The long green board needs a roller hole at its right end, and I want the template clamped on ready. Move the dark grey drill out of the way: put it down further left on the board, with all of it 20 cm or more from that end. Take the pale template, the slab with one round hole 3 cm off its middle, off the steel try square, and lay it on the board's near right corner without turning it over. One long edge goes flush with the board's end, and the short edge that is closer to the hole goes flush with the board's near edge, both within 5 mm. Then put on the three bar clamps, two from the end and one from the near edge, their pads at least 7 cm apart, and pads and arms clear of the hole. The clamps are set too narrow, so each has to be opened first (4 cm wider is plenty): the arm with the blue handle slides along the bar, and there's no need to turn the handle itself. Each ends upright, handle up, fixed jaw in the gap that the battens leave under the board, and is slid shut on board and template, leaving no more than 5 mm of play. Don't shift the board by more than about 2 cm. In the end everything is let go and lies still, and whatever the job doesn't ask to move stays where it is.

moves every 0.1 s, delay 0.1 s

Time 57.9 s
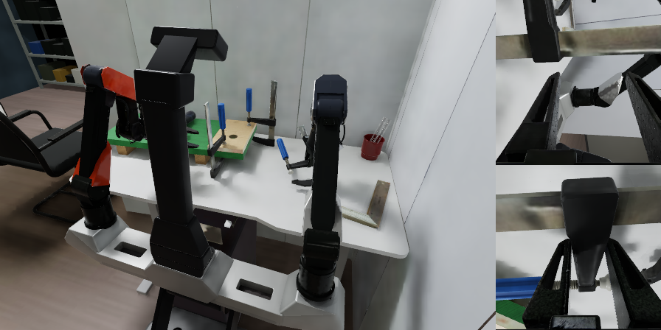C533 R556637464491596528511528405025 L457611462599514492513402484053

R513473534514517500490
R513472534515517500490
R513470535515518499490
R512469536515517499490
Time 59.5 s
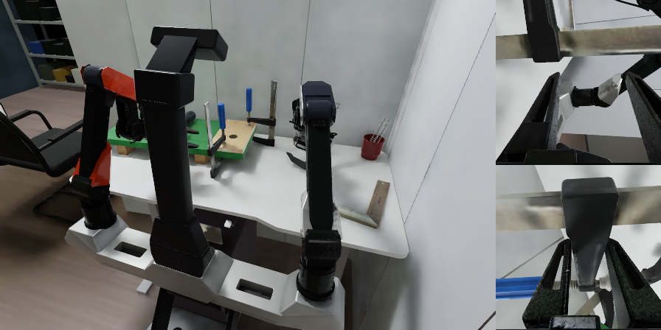C533 R561630488537566566458575448025 L457611462599514492513402484053

R482450505526499485490
R479451505526499486490
R475453508526498486490
R472454509526496487490
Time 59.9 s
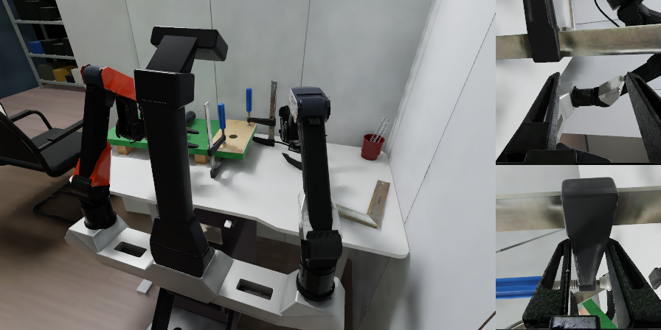C533 R554624487546542578477591464025 L457611462599514492513402484053

R468457516526493489490
R466461520524490490490
R465464524522487493490
R468465524519486497490
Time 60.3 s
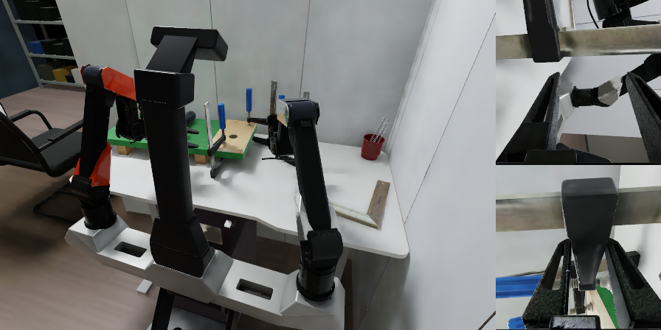C533 R542620493539520590495598480025 L457611462599514492513402484053

R481466518515491500490
R484465516513491500490
R484464516513489500490
R483464516513488501490
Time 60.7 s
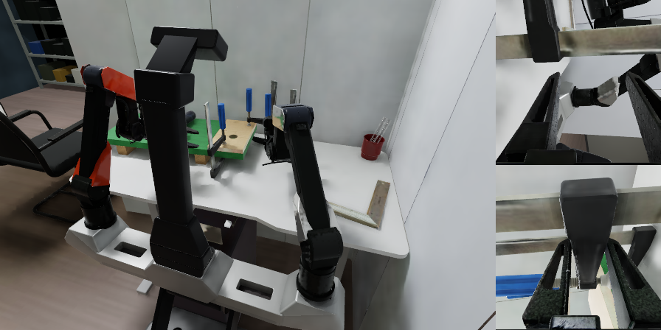C533 R533620498524515596500599485025 L457611462599514492513402484053

R491464512513494501490
R494464511512495501490
R493464511512494501490
R493463510511493502490
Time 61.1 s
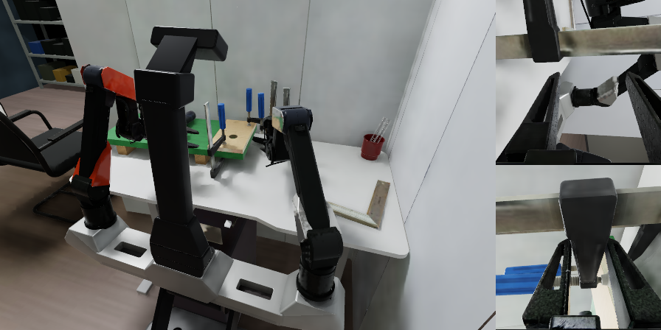C533 R529620501515512598501599487025 L457611462599514492513402484053

R495463509511495502490
R495463509511495501490
R496463509511495501490
R496463509511495501490
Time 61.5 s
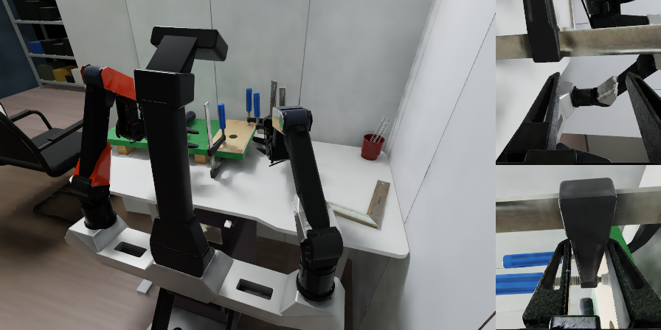C533 R526619502507512599502599488025 L457611462599514492513402484053

R499463507511498502490
R501463506511499502490
R502463505511500501490
R502463505511500501490
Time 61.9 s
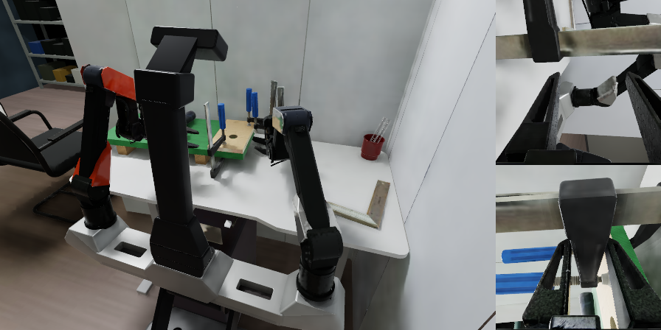C533 R525619503504511599501599489025 L457611462599514492513402484053

R503463505511500501490
R502464504510500501490
R503466503510501501490
R503473502507501501490
R502483502505500501490
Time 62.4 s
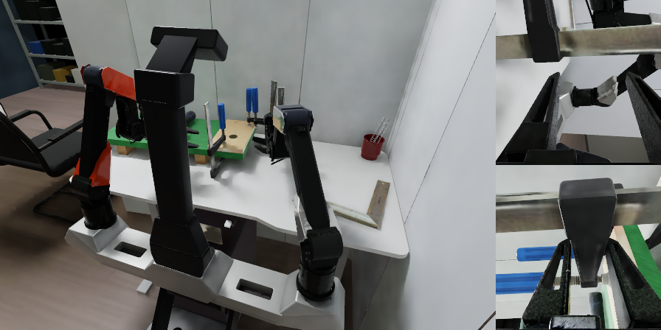C533 R525612504504504600500600496025 L457611462599514492513402484053

R501493501
hold
hold
hold
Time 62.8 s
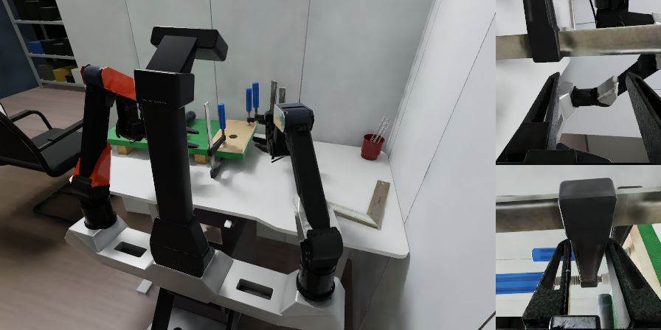C533 R525610504504502600500600498025 L457611462599514492513402484053

R492500502499500500490
R485500505498500500490
R478499507
R470498508498498501490
R467499508497498501490
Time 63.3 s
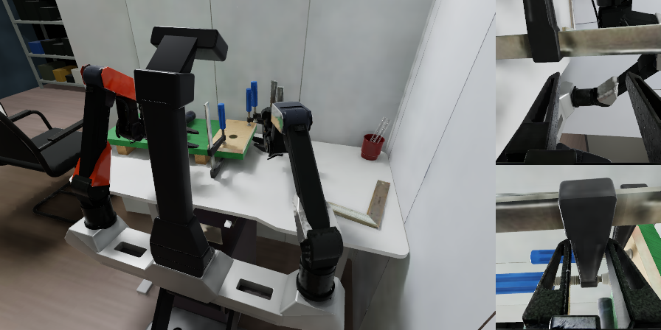C533 R521609507507504600500600496025 L457611462599514492513402484053

R468500507497498501490
R470500507497498501490
R471501507497499501490
R480506502498499502490
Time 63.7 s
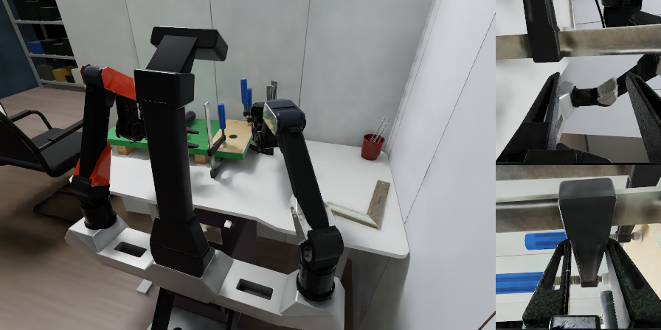C533 R512608510506507600499600493025 L457611462599514492513402484053

R488510496499498502490
R500518490499499503490
R507526486499499503490
R508534485497499503490
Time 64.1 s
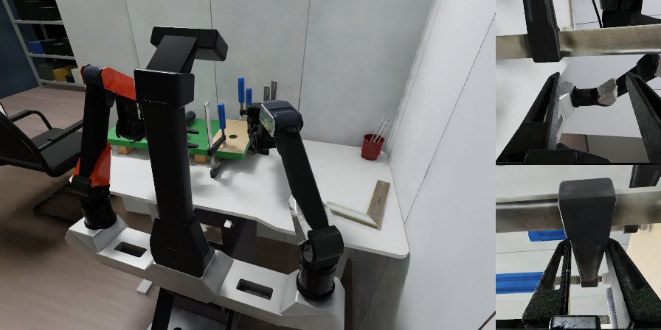C533 R511607508505501600495600499025 L457611462599514492513402484053

R508543486494499502490
R507553489492500501490
R508562493490502499490
R510569495488503498490
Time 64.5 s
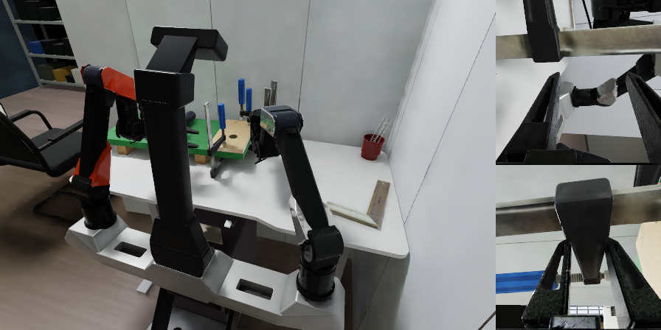C533 R510607504501492600491599508026 L457611462599514492513402484053

R511573496485503498490
R511575496484503498490
R511570496483503497490
R511570495483503497490
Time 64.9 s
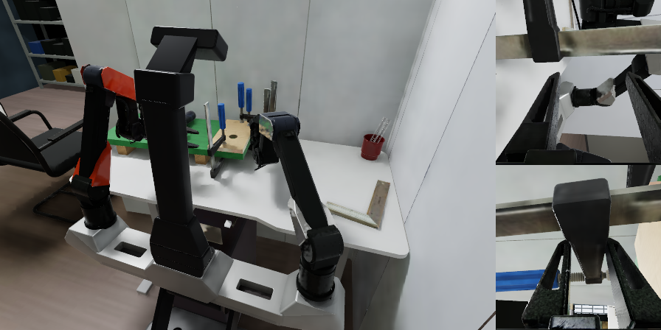C533 R510611504501490599490599510026 L457611462599514492513402484053

R511569495483503497490
R512571495483503497490
R512571495482504498490
R512571495482504498490
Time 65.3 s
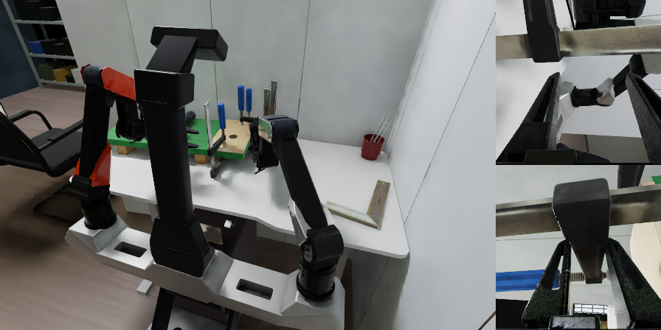C533 R510613504501489599490599511026 L457611462599514492513402484053

R512571495482503498490
R512570494482503498490
R512567494482503497490
R512565495482504497490
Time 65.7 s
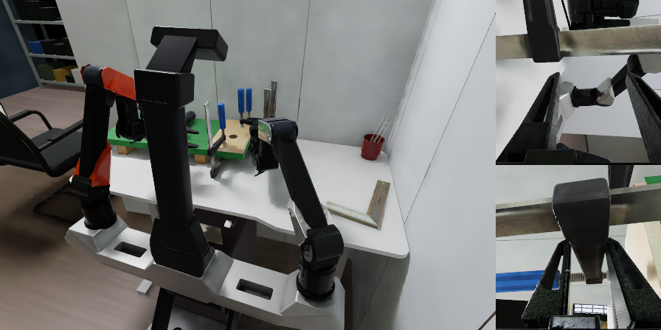C533 R510616504501489599490599511026 L457611462599514492513402484053

R512564495482504497490
R512564495482504497490
R511563495482503497490
R512563495482503497490
R512563495482504497490
R511563494482504497490
R511569496481503497490
R511575497480503497490
R511574496480503497490
R511568495481503497490
R510568495481503497490
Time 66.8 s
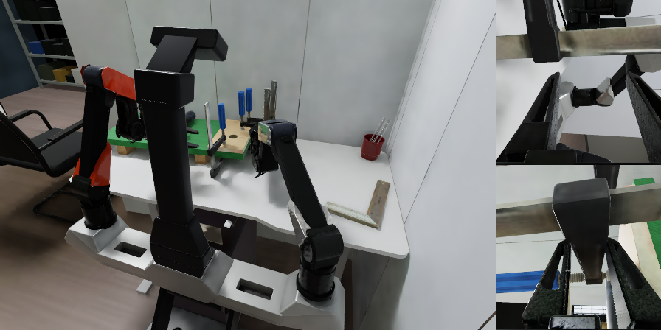C533 R510619505501491600489599509026 L457611462599514492513402484053

R510571496480503497490
R509573496480503496490
R509569494481503496490
R509568494481502496490
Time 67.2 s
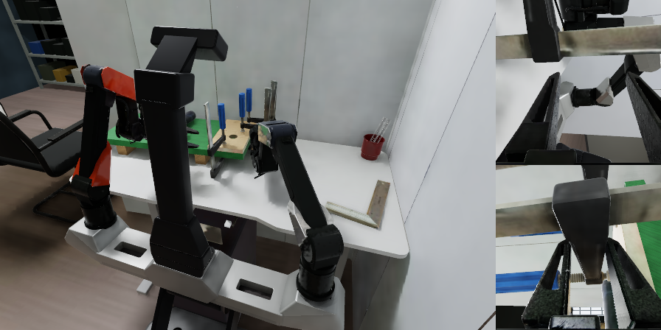C533 R511622506502493600489599507026 L457611462599514492513402484053

R509569494481502496490
R508571494481502496490
R508571494481502496490
R508569493481502496490
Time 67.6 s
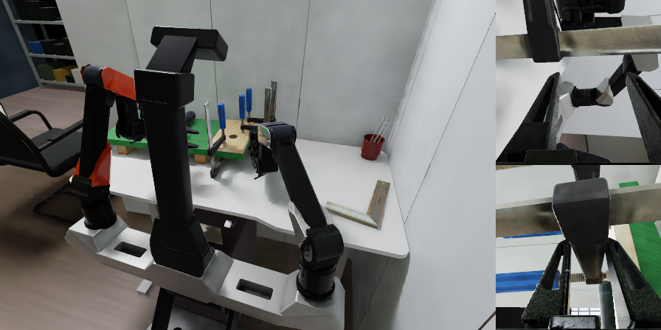C533 R511623507502494600489599506026 L457611462599514492513402484053

R508568492481502496490
R507568491481502496490
R507568491481502496490
R508568491480502496490
R508568491481502496490
R507568491481502496490
R507568491481502496490
R506553493485501497540
R504539495489501498540
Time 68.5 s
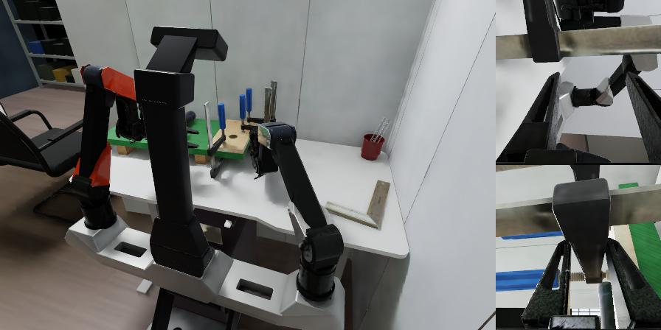C533 R511624507502495600489599506032 L457611462599514492513402484053

R502529496492500498540
R498517498495500499528
R497517498494500498514
R497522498493499498505
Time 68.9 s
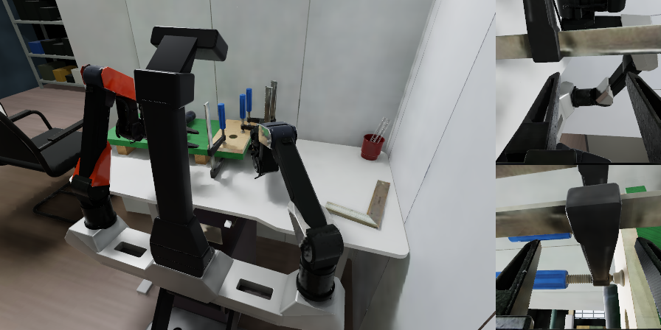C533 R512619507504490599488599511079 L457611462599514492513402484053

R500529491490499498500
R502534484486499498500
R505531478484499497500
R508525475484499497500
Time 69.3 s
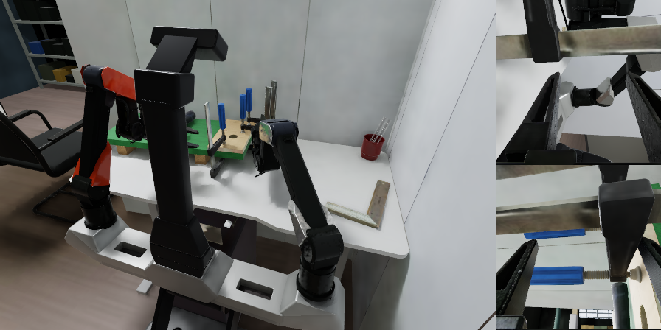C533 R513616503503491600487599509080 L457611462599514492513402484053

R514516475485500498500
R518513476484500498500
R520510476484500497500
R521509475484500497500
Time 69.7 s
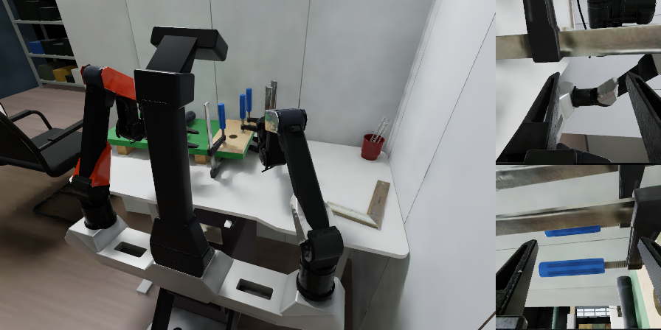C533 R519607495503496600487599504080 L457611462599514492513402484053

R513520483486500498500
R505532491487500498500
R500543496486499498500
R499544496486499498500
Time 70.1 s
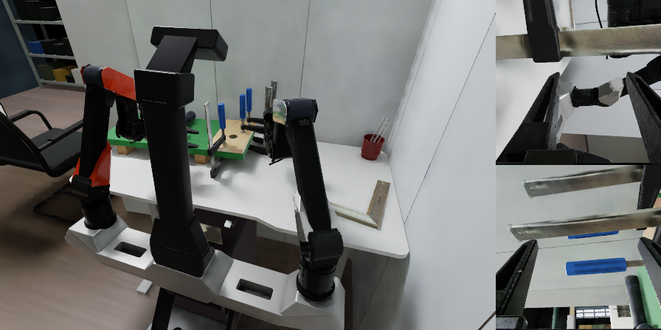C533 R522601491503497600487599503080 L457611462599514492513402484053

R500542497487500498500
R500542497488500498500
R500531497491500498500
R499518498494500499500
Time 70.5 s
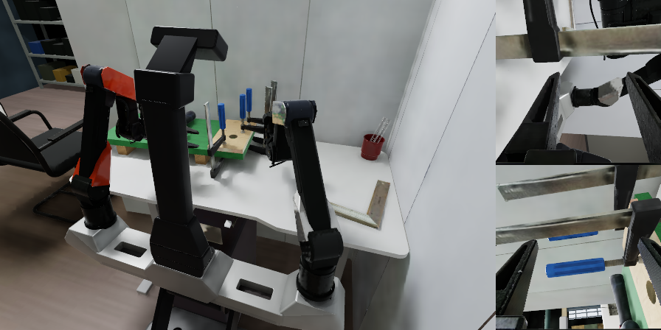C533 R522610491503507600488599494080 L457611462599514492513402484053

R499507499
R499502500
hold
hold
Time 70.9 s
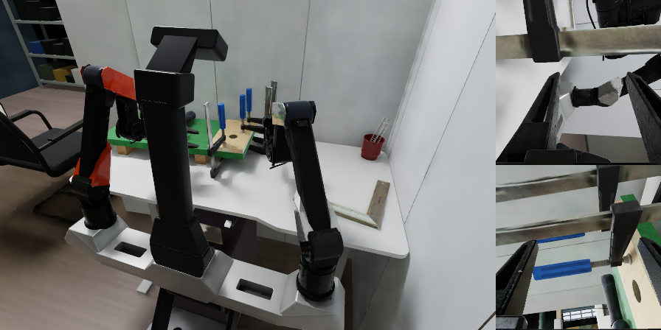C533 R522612491503509600489599492080 L457611462599514492513402484053

hold
hold
hold
hold
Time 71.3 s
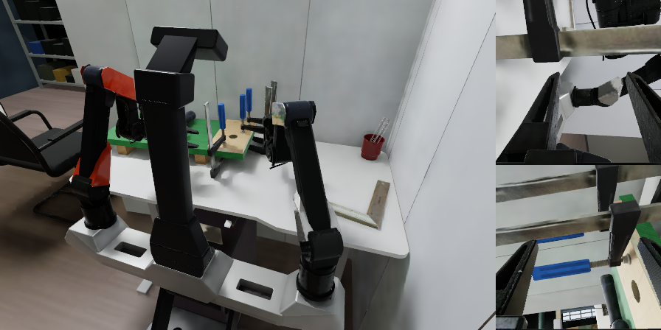C533 R522612491503509600489599491080 L457611462599514492513402484053

hold
hold
hold
hold
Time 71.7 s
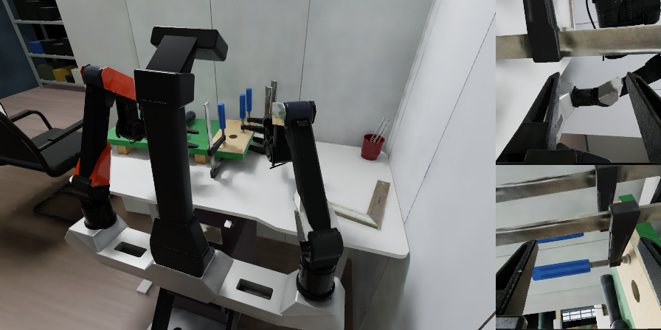C533 R522612491503509600489599491080 L457611462599514492513402484053

hold
hold
hold
hold
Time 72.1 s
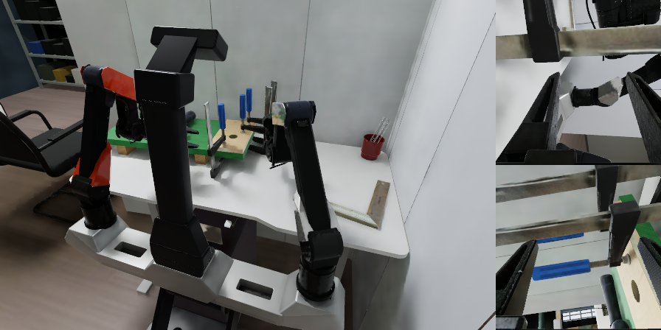C533 R522612491503509600489599491080 L457611462599514492513402484053

done
